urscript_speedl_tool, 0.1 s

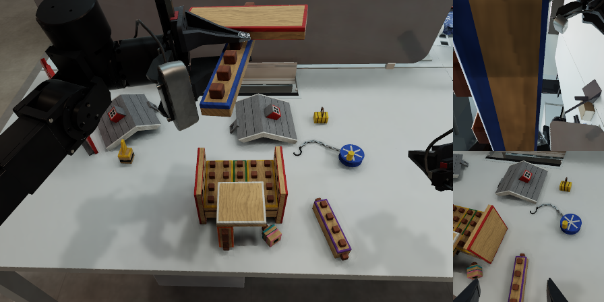R 289 397 320, -40 56 73, 91 20 35, 47. L 7 230 355, 100 -8 5, 8 99 -7, 27. Camera 701, -3 77 64, 100 3 0

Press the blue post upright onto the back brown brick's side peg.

speedl(in_tool([0.143, -0.047, 0.063, -0.06, -0.24, 0.13]), a=5) # right
rq_move(123) # right
speedl(in_tool([-0.100, 0.020, 0.015, -0.17, -0.04, -0.61]), a=5) # left
rq_move(255) # left
